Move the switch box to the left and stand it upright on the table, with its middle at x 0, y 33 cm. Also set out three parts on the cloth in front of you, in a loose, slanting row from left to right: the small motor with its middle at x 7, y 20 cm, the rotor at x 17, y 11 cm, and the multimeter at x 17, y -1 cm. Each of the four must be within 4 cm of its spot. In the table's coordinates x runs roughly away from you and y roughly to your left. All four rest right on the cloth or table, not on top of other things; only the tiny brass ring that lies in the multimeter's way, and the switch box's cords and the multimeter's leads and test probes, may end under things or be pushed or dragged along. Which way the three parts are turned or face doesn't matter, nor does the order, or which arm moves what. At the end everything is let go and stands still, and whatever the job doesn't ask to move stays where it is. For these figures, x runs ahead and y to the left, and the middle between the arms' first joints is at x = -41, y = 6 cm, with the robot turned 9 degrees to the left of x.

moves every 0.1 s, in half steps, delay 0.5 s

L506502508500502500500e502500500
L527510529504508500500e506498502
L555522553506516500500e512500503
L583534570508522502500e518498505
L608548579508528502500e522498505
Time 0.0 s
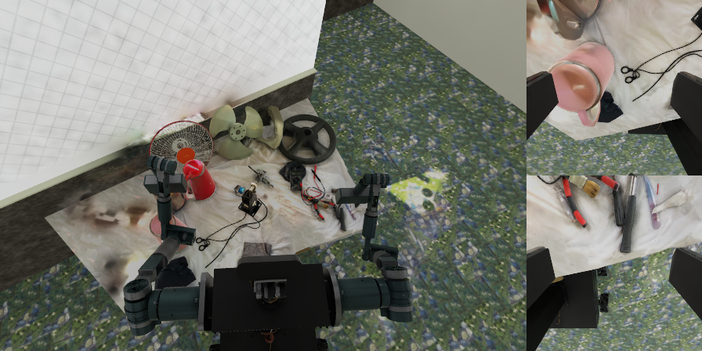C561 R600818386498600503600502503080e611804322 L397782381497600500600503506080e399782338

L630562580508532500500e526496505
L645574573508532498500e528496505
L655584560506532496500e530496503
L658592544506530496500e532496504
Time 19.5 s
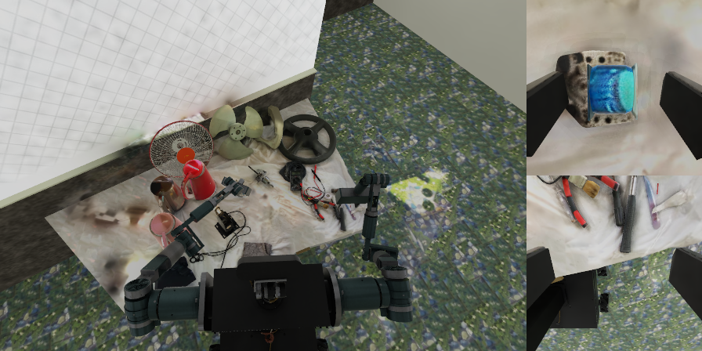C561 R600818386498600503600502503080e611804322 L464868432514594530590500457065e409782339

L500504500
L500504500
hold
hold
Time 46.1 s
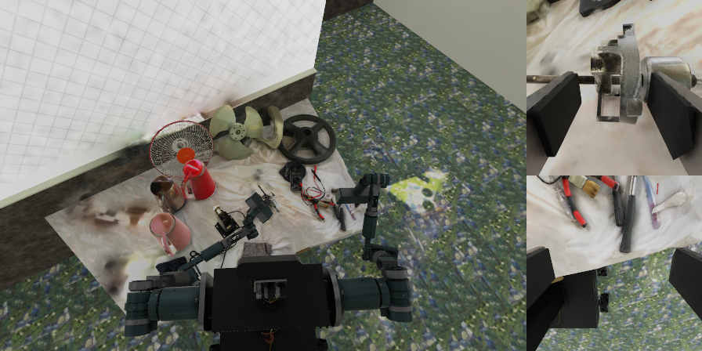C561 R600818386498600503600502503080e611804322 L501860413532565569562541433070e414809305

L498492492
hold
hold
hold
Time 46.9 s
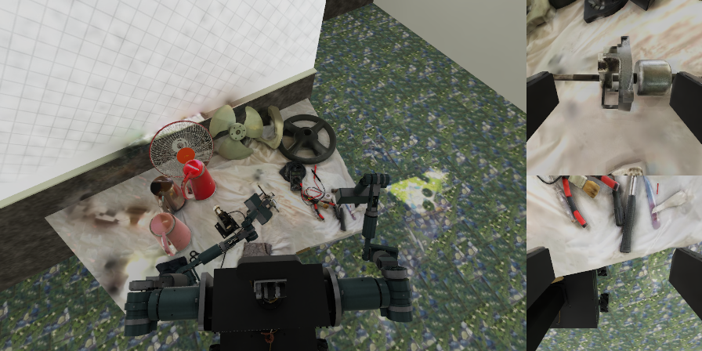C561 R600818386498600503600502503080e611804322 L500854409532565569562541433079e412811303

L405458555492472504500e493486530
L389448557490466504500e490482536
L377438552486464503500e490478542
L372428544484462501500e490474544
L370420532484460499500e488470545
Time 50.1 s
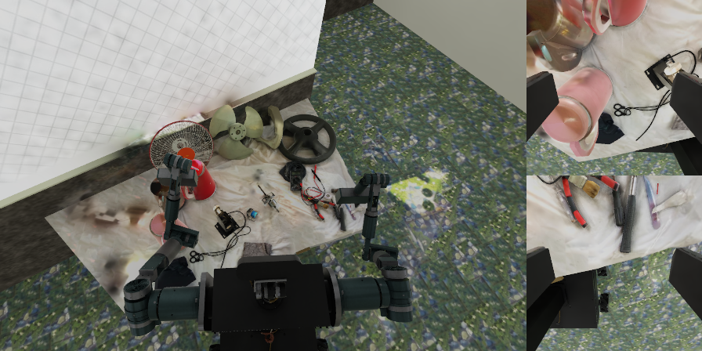C561 R600818386498600503600502503080e611804322 L401784388494600505600506503079e401782338

hold
hold
R498502506e498500500
R491510520504502500500e494500502
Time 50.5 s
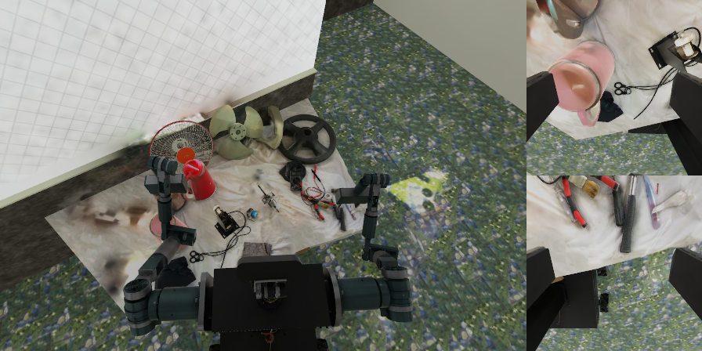C561 R600818386498600503600502503080e611804322 L397782380497600499600503506079e399782337

R482522539506504500500e488500501
R473534557508506500500e482498505
R462540572512506501500e476498507
R452548580514506499500e472498507
R444556585516506499500e468496508
R436560589518504499500e466496508
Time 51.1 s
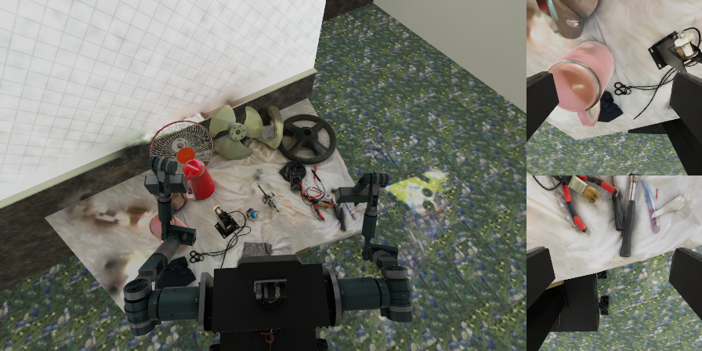C561 R599820389499600505600501502080e611804322 L397782380497600499600503506079e399782337

R428562589518504499500e463494510
R422560584520502497500e461492510
R416558578520500497500e463492510
R412554572520498499500e463492510
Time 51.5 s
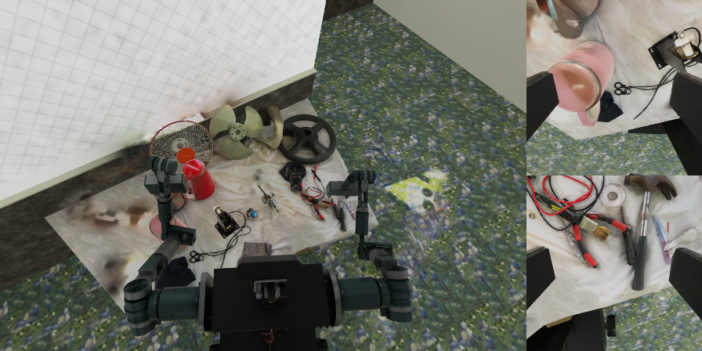C561 R591829405500599516600501497080e606803324 L397782380497600499600503506079e399782337

R413548564522496499500e466492506
R415544552522494499500e470492505
R420538542520494499500e472492505
R428530533516494499500e474492507
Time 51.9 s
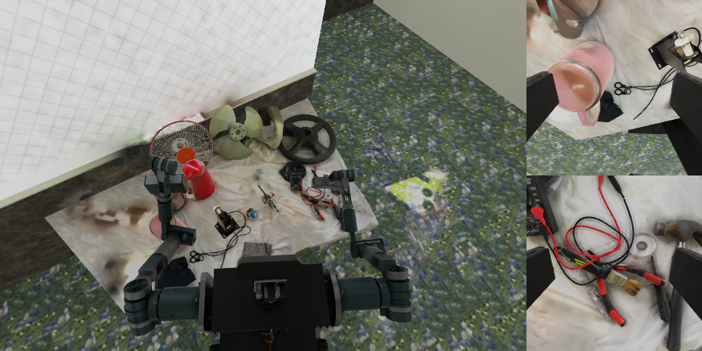C561 R574844427503595533600499494080e597802325 L397782380497600499600503506079e399782337

R439522525512492501500e478492505
R453514518510494500500e486494503
R474508509506498500500e492498502
R490504502e498500500
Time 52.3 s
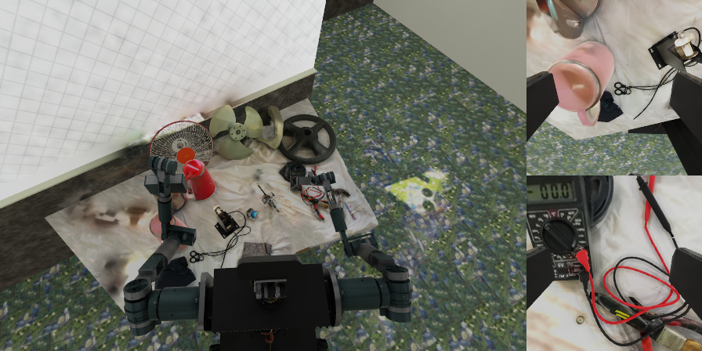C561 R557853439502588548600499497080e591800327 L397782380497600499600503506079e399782337

hold
hold
hold
hold
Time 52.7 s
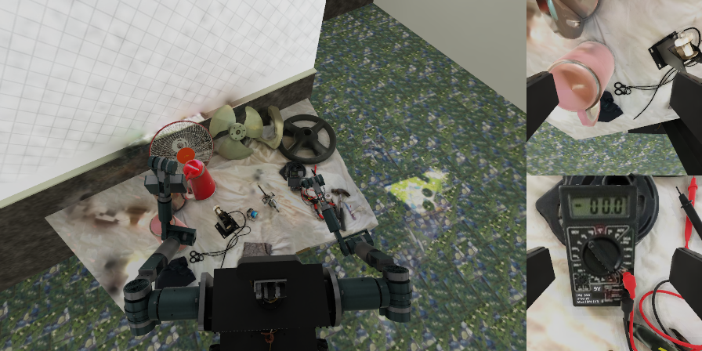C561 R547857443500584554600499501080e588799328 L397782380497600499600503506079e399782337

R498508504
R494516508
R494516508
R496512506
R498512506
R498512506
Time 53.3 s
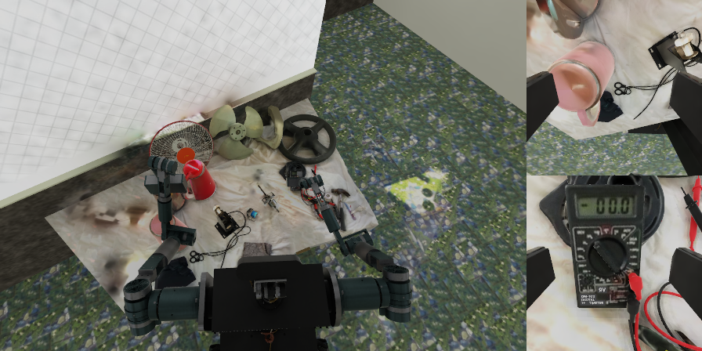C561 R547857443500584555600500501080e587799328 L397782380497600499600503506079e399782337

R498512504
R498512504
R500510504
R500508504
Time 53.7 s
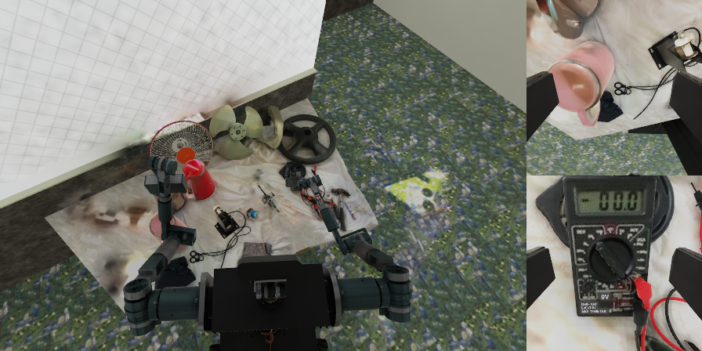C561 R545861445500584555600499501080e586798329 L397782380497600499600503506079e399782337

R500506502
R500506502
R500506504
R500504502
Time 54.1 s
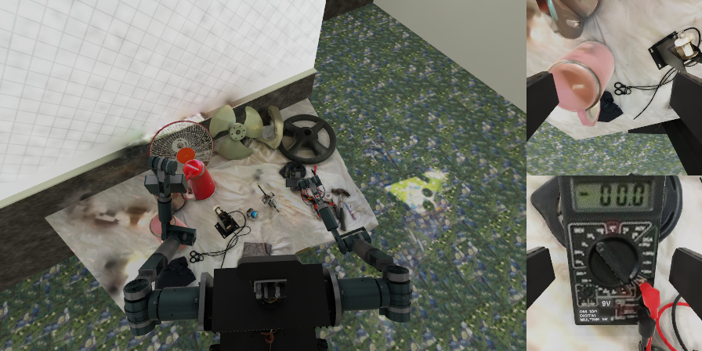C561 R545863446500584555600499501080e585797330 L397782380497600499600503506079e399782337

R500504502
R500506502
R500504502
R500504502
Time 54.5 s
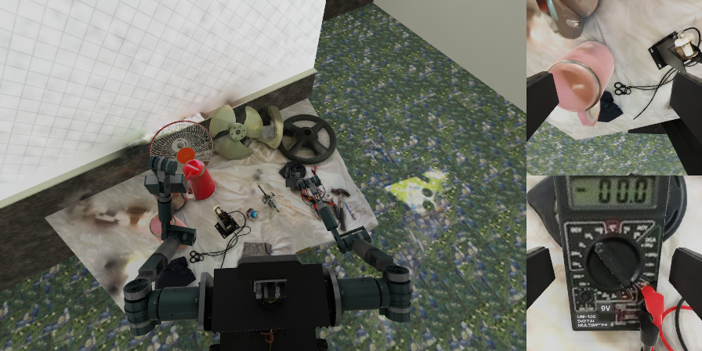C561 R545864446500584555600499501080e585797330 L397782380497600499600503506079e399782337

R500504502
R500504502
R500504502
R500504502
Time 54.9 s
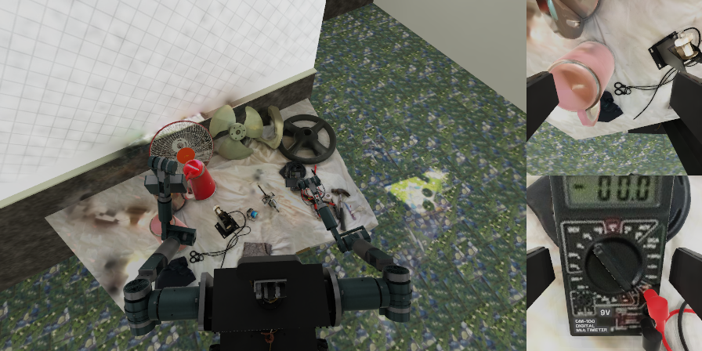C561 R545865447500584555600499501080e584796331 L397782380497600499600503506079e399782337

R500504502
R500506502
R500506502
hold
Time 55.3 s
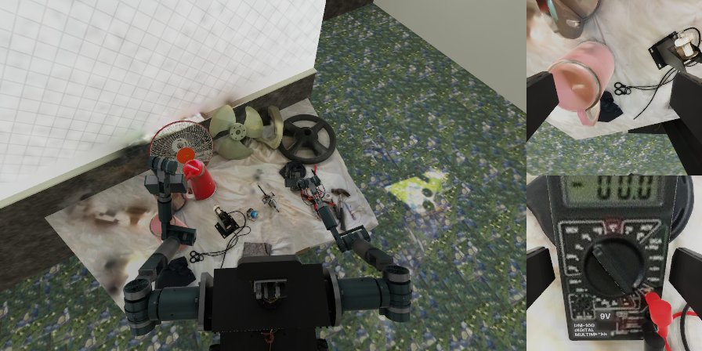C561 R545866447500584555600499501080e584796331 L397782380497600499600503506079e399782337

hold
hold
hold
hold
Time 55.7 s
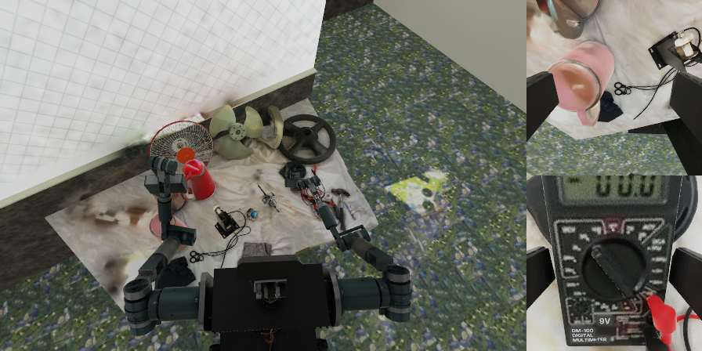C561 R545867448500584555600499501080e584795332 L397782380497600499600503506079e399782337

R500500500500500500493
R500500500500500500493
R500500500500500500487
R500500500500500500487
R500500500500500500487
R500500500500500500493
R500500500500500500493
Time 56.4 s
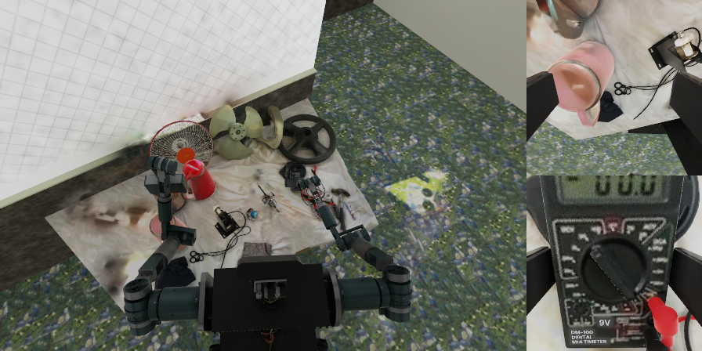C561 R545867448500584555600499501074e583795332 L397782380497600499600503506079e399782337

R500488500500500500493
R500476500
R500470502
R500470500
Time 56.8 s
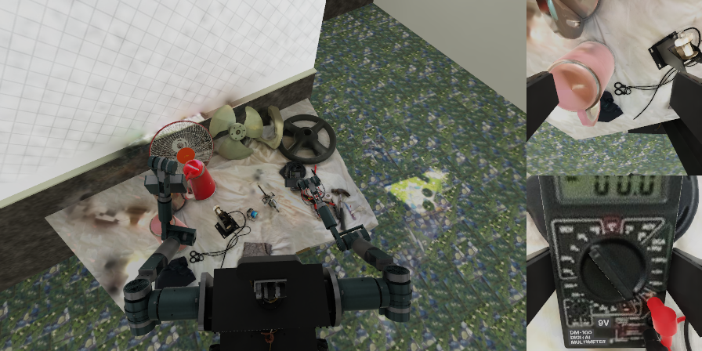C561 R545867448500584555600499501068e583795332 L397782380497600499600503506079e399782337

R498472500
R500472500
R500476500
R500486502
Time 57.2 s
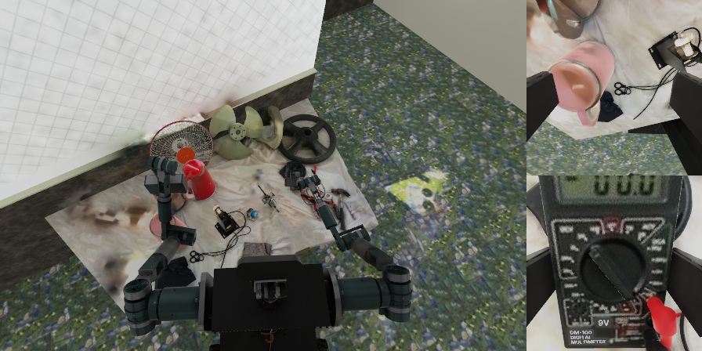C561 R545864447500584554600500501068e584795332 L397782380497600499600503506079e399782337

hold
hold
hold
R491510484492498500490e500498502
